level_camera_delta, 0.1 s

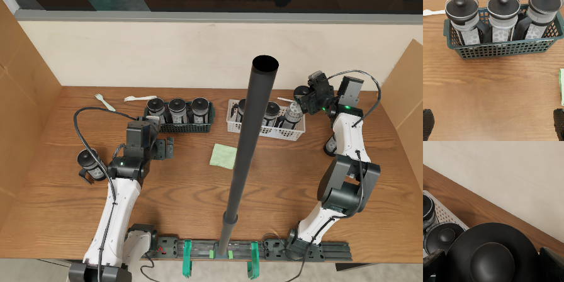R 350 707 648, -39 45 80, 84 -17 51, 71. L -175 730 453, 7 65 75, 100 0 -9, 91. Camera 979, 1 85 53, 100 -1 0

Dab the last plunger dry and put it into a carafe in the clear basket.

R501502501499500500459 L500500500500500500501
